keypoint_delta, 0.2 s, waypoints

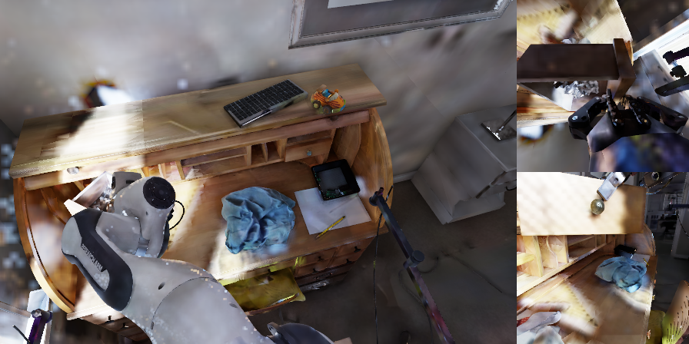R -422 735 375, -68 71 18, -39 -15 -91, 18. Camera 1334, 0 80 60, 100 -1 0

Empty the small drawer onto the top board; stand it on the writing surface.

R506425491498494503506496541
